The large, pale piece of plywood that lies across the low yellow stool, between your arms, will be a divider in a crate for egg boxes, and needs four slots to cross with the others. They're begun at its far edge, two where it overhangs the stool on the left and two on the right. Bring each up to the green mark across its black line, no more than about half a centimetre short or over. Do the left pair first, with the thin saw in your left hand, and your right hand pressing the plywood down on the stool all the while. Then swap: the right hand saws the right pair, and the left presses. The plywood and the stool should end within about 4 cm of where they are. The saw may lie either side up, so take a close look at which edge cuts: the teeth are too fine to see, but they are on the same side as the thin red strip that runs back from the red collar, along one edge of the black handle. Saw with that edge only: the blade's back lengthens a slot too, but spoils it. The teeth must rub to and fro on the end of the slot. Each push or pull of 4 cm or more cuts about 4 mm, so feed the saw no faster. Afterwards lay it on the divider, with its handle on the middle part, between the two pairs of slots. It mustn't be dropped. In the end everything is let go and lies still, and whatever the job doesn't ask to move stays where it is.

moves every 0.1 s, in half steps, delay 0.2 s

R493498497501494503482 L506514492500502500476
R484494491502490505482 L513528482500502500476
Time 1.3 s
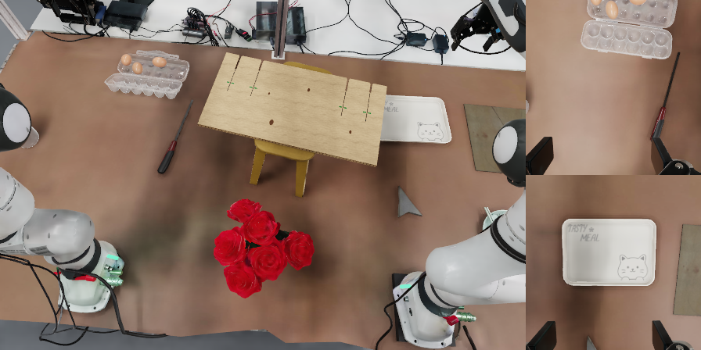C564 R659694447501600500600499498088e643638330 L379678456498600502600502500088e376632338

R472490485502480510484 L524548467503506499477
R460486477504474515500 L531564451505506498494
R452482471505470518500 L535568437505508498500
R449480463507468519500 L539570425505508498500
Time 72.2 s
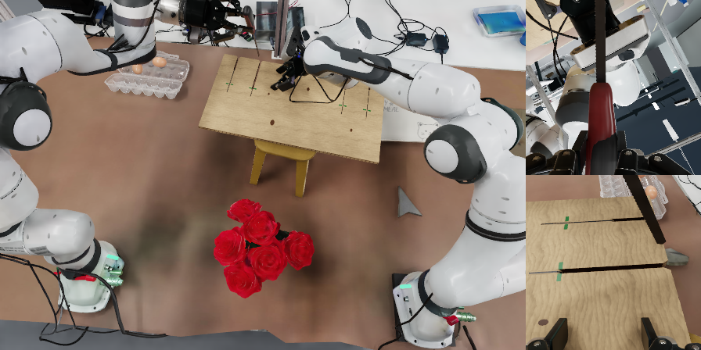C564 R518738455438577517526500597071e615654345 L503668444598512486518455587030e385637348

R503528503 L519510511491500511490
R503528503 L519514511491498509490
R503528503 L520514509491498509490
R503528503 L523516508491498509490
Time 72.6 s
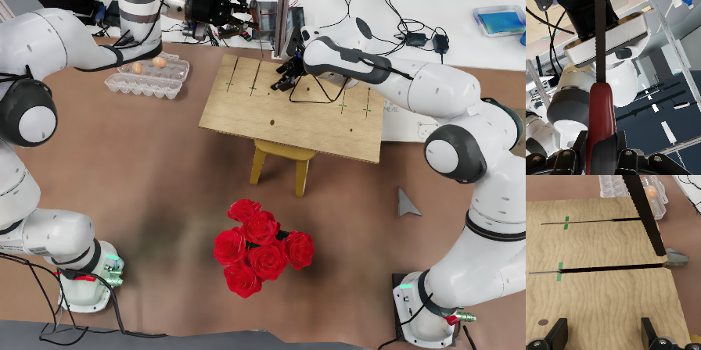C564 R518738455438577517526500597071e615654345 L506667445598512485519459589030e386639351

R503528503 L519516506491498509490
R503528503 L515514507494498508490
R503528503 L508514506496500509490
R503528503 L505514504498500510490
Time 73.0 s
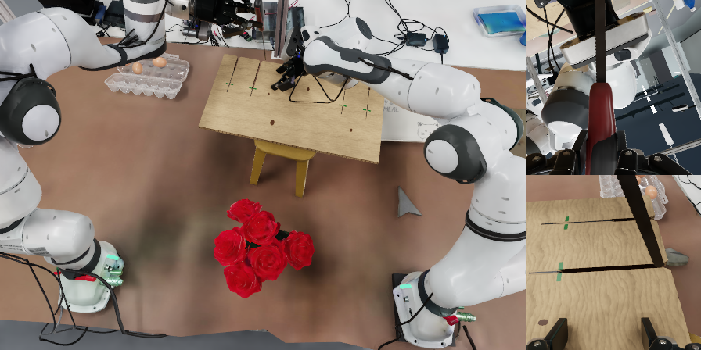C564 R518738455438577517526500597071e615654345 L509668446598512484519462591030e387640352

R503528503 L503514503498500508490
R503528503 L502512501498498508490
R503528503 L502510501498498505490
R503528503 L500506500
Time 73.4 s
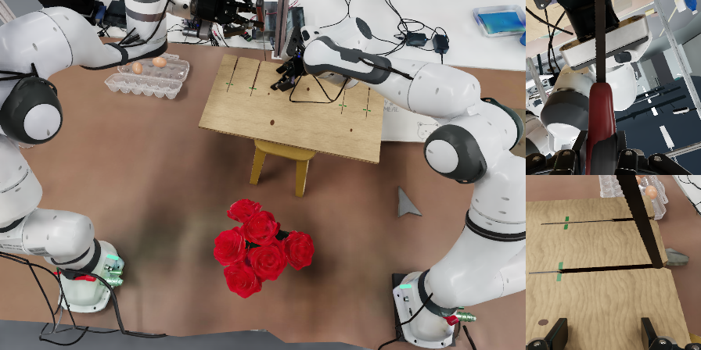C564 R518738455438577517526500597071e615654345 L509668446598514484520463591030e387640353

R503528503
R503528503 L497502501
R503528503 L496500500
R503528503 L497500501
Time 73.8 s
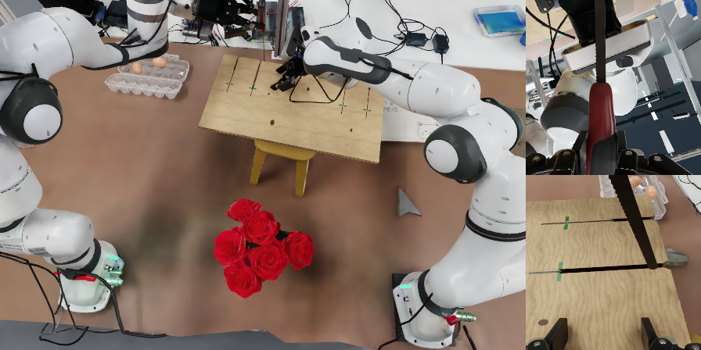C564 R518738455438577517526500597071e615654345 L510669446598516485520464591030e387640353

R503528503
R503528503
R503528503
R503528503
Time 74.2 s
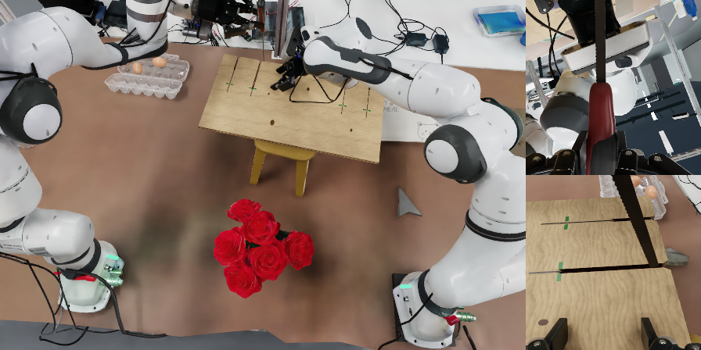C564 R518738455438577517526500597071e615654345 L510669447598515485520464591030e386640353

R503528503 L479508497505502498490
R503528503 L460514497511502496490
R503528503 L432524495518502495490
R503528503 L411532488523504493490
R503528503 L399534480524504491490
R503528503 L421520475519502493490
R503528503 L421516471519500491490
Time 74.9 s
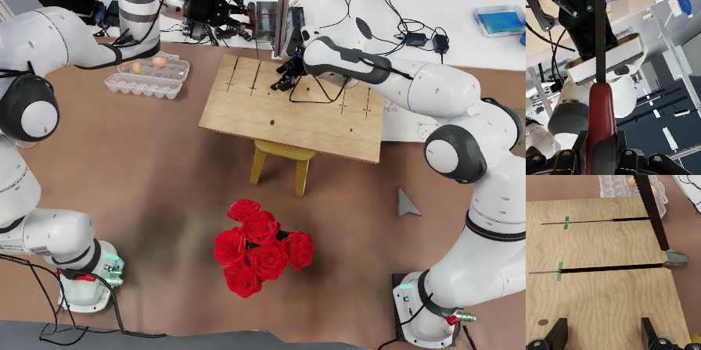C564 R518738455438577517526500597071e615654345 L500674449598515485521456587030e384640353

R503528503 L421512471523500488490
R503528503 L415514470526500487490
R503528503 L424532479528498486490
R503528503 L438546487531498485490
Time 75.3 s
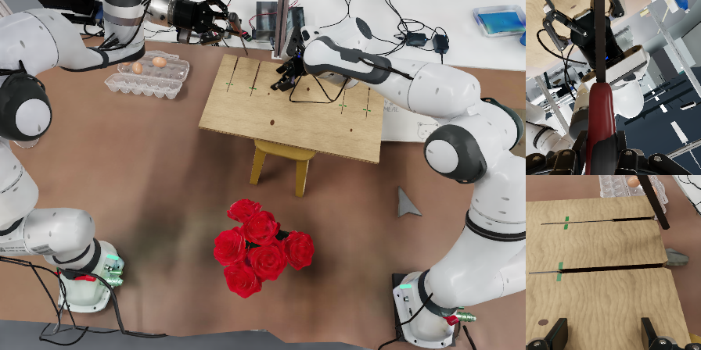C564 R518738455438577517526500597071e615654345 L490679448598515484521447582030e381638351

R503528503 L467550509521496488490
R503528503 L490548531509498489490
R503528503 L504532535502498490490
R503528503 L514532557497498492490
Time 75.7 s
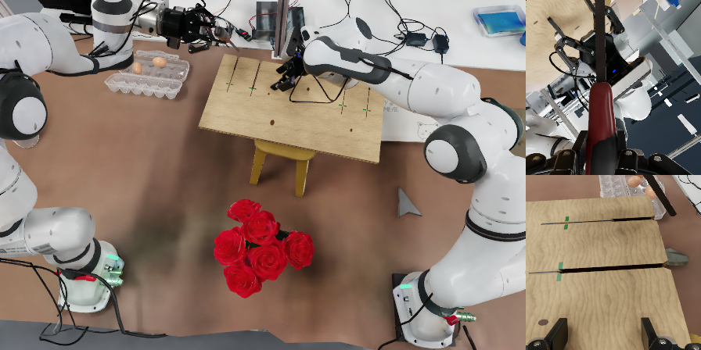C564 R518738455438577517526500597071e615654345 L482687449598514485520438576030e379639352

R503528503 L519534575494498495490
R503528503 L521530574493498497490
R503528503 L524542577487500499490
R503528503 L523552579486500502490
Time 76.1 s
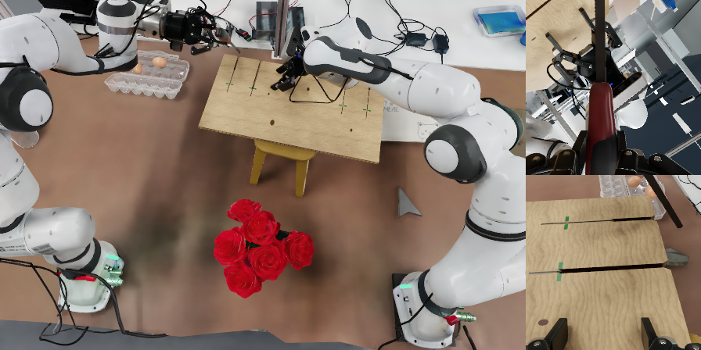C564 R518738455438577517526500597071e615654345 L483692457598511486518440578030e379644359

R503528503 L522554576485500504490
R503528503 L521554569485500504490
R503528503 L521546560486502502490
R503528503 L519538550488502503490
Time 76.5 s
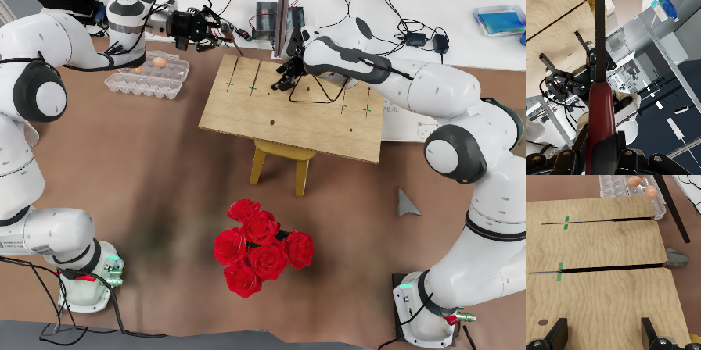C564 R518738455438577517526500597071e615654345 L485700466598511486518447583030e380652369

R503528503 L517530541490502502490
R503528503 L515524531492502503490
R503528503 L513518524495502502490
R503528503 L511512514
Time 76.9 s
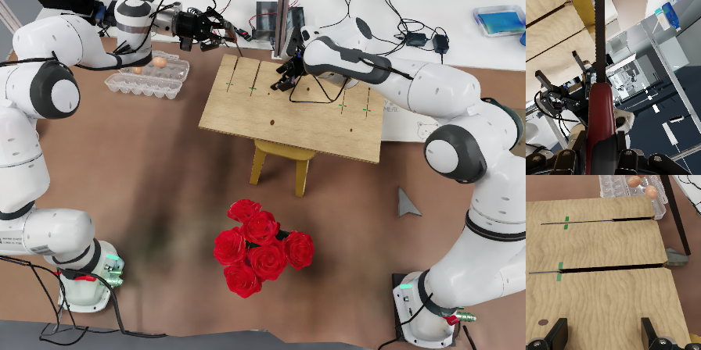C564 R518738455438577517526500597071e615654345 L487706473598511485518453586030e381660376

R503528503 L510510511491502505490
R503528503 L508510510484502506490
R503528503 L508512510477502507490
R503528503 L507510508480504506490
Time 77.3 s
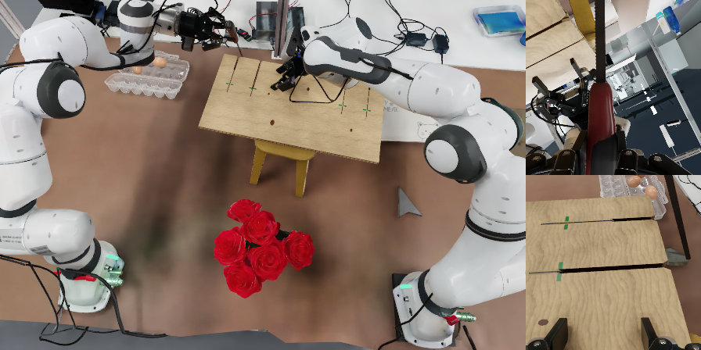C564 R518738455438577517526500597071e615654345 L487708476598512485518458589030e382663378

R503528503 L507506503480504504490
R503528503 L507502499480506504490
R503528503 L507498494486506502490
R503528503 L508498493492506503490
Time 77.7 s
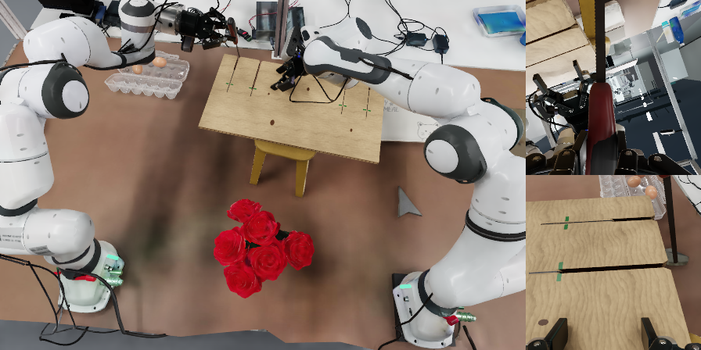C564 R518738455438577517526500597071e615654345 L487710478598513485519468593030e382665380

R503528503 L506498492
R503528503 L506498492
R503528503 L506498492
R503528503 L506498492
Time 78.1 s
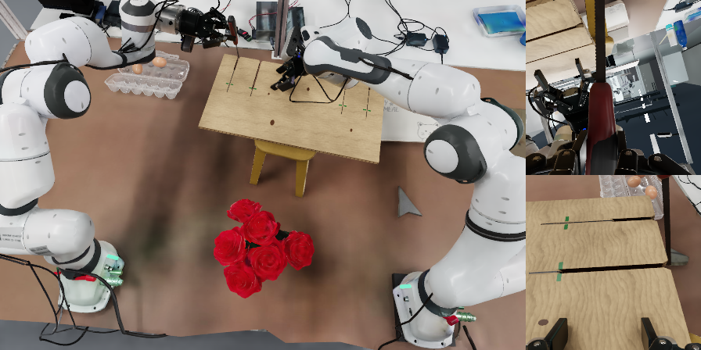C564 R518738455438577517526500597071e615654345 L487709478598513484519472594030e383666380

R503528503 L506500492
R503528503 L504500495
R503528503
R503528503
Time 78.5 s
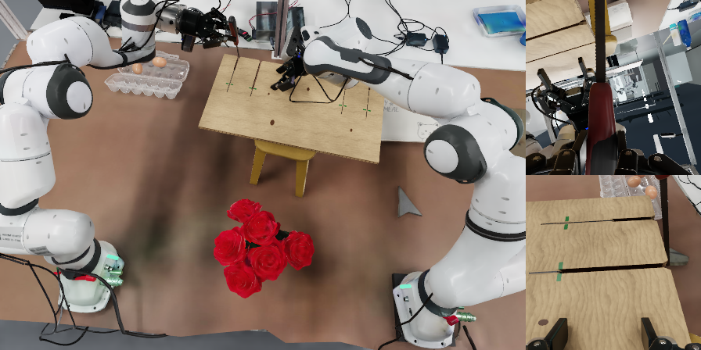C564 R518738455438577517526500597071e615654345 L488709477597514482521472594030e384666380

R503528503
R503528503
R503528503
R503528503
R503528503
R503528503 L498488495
R503528503 L496478489496498498490
R503528503 L494468484
R503528503 L494458480496498500490
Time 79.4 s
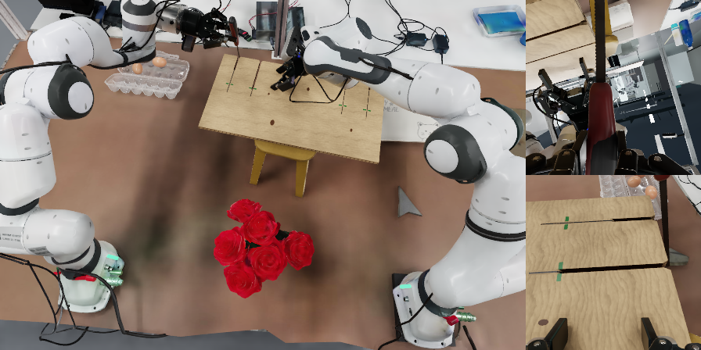C564 R518738455438577517526500597071e615654345 L488709477597514481522472594030e384666380

R503528503 L493452477
R503528503 L490450473496498500490
R503528503 L492454470
R503528503 L491458467494498499490
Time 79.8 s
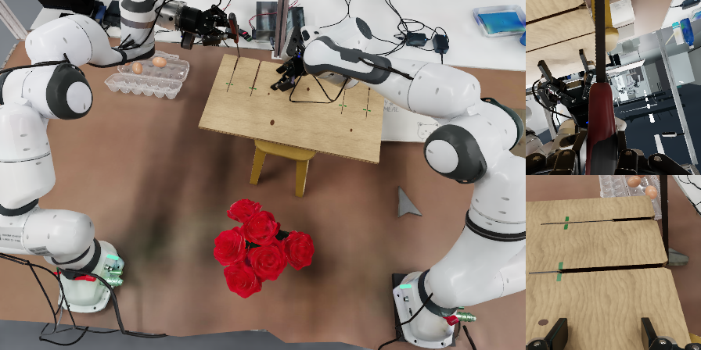C564 R518738455438577517526500597071e615654345 L488704476597514481522473594030e384664379

R503528503 L492460465494498499490
R503528503 L492460464494496499490
R503528503 L494460464494496499490
R503528503 L494458464494496499490
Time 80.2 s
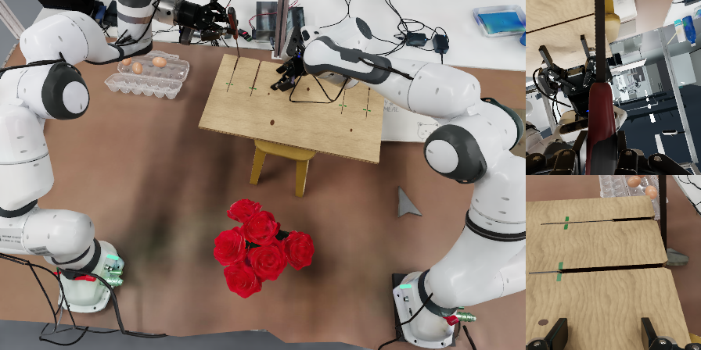C564 R518738455438577517526500597071e615654345 L488699474597514480523475594030e384661377

R503528503 L494468469494496499490
R503528503 L494478475495496498490
R503528503 L494488480496496498490
R503528503 L493494481496496498490
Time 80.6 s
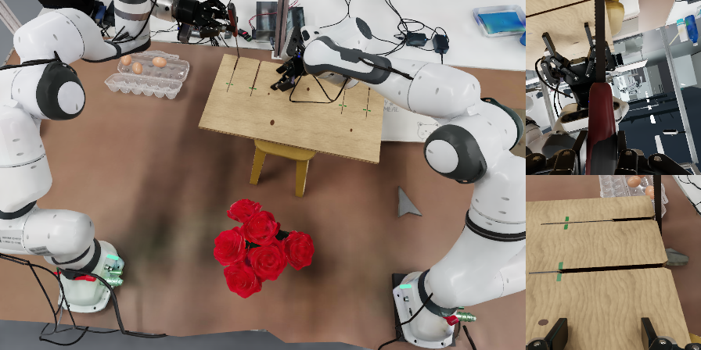C564 R518738455438577517526500597071e615654345 L488694472597515480523476594030e383659375

R503528503 L492494483497496497490
R503528503 L494494484497496497490
R503528503 L494496484
R503528503 L496504485
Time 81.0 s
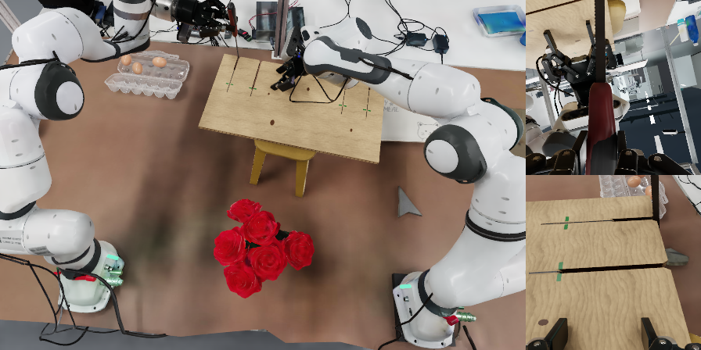C564 R518738455438577517526500597071e615654345 L488693471597514480523477595030e383657374

R503528503 L501512489
R503528503 L502516495
R503528503 L504514502
R503528503 L504508506
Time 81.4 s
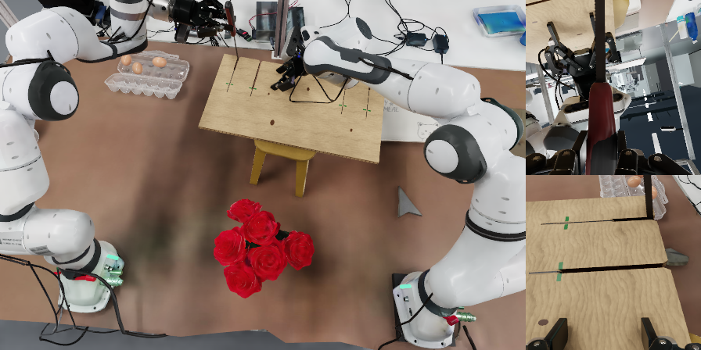C564 R518738455438577517526500597071e615654345 L487693469597513481522478595030e382655372

R503528503 L504502506
R503528503 L502498505
R503528503 L502496505
R503528503 L502496505
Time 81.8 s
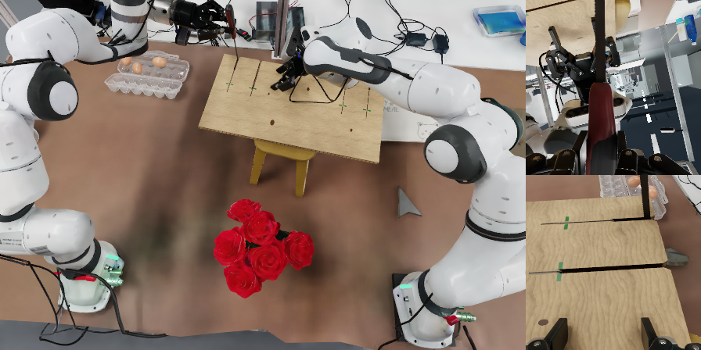C564 R518738455438577517526500597071e615654345 L487694469597513481521478595030e382655372

R503528503 L502498505
R503528503 L502498505
R503528503 L502498505
R503528503 L502496505
R503528503 L502498505
R503528503
R503528503
R503528503 L502504501
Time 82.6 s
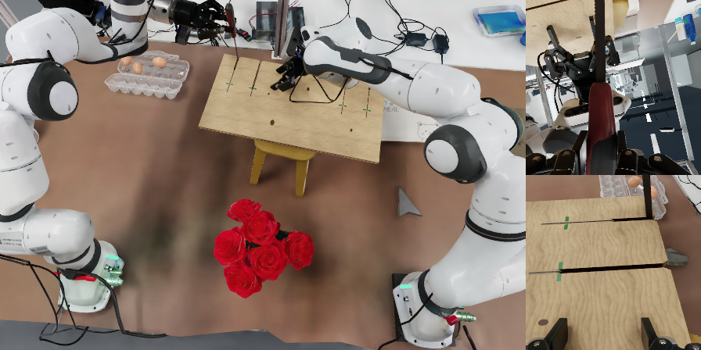C564 R518738455438577517526500597071e615654345 L487693469597513482521477595030e382655372

R503528503 L502504501
R503528503 L500486496480500504490
R503528503 L496466489465500508490
R503528503 L494452480461500509490
R503528503 L491448467468502507490
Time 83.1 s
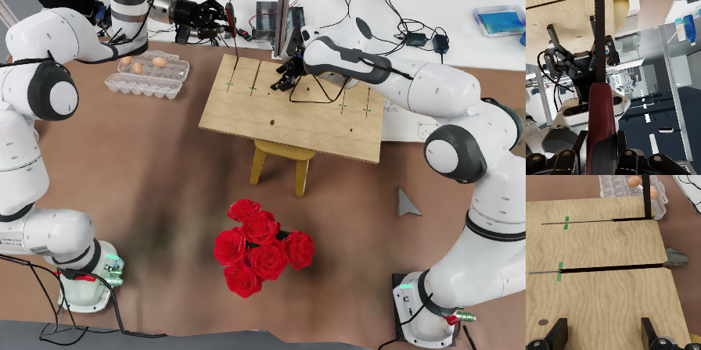C564 R518738455438577517526500597071e615654345 L487691470597513481520486597030e382655372

R503528503 L488462459480504506490
R503528503 L487476457487504505490
R503528503 L490516473487504505490
R503528503 L491552491484502506490
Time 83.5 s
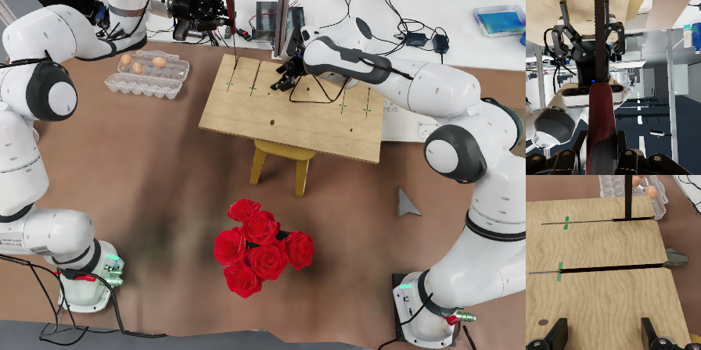C564 R518738455438577517526500597071e615654345 L487686468597512480521495598030e382654371

R503528503 L491558496484502506490
R503528503 L493578501481502507490
R503528503 L496588505481502507490
R503528503 L495568502486502507490
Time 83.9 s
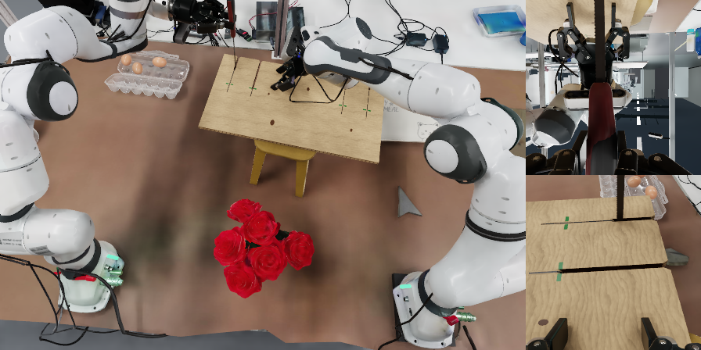C564 R518738455438577517526500597071e615654345 L487692468597512479521501598030e382656373

R503528503 L497574501485504509490
R503528503 L497580501484504510490
R503528503 L498562499487504509490
R503528503 L495514482497504507490
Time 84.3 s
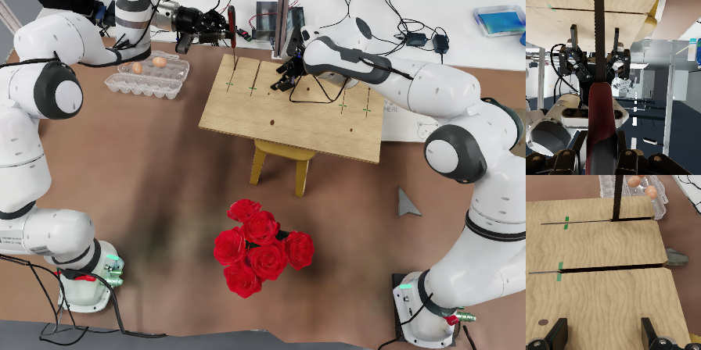C564 R518738455438577517526500597071e615654345 L487703470597511479520508598030e382660376

R503528503 L491462467506504505490
R503528503 L489422457514504504490
R503528503 L488398450518504504490
R503528503 L483392442519504502490
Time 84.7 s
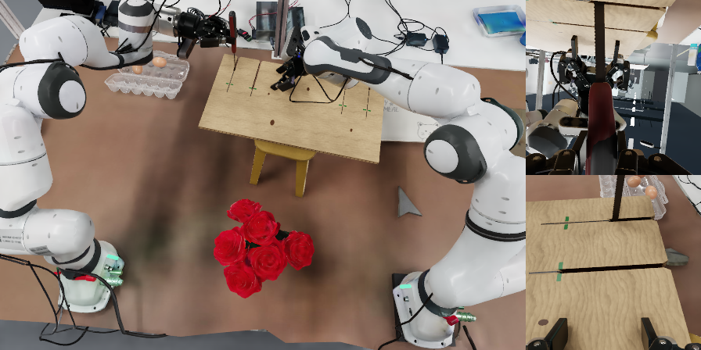C564 R518738455438577517526500597071e615654345 L487703470597510479520509598030e382660376

R503528503 L479398435519502502490
R503528503 L482460459507502503490
R503528503 L486520483498502504490
R503528503 L488554497492502503490
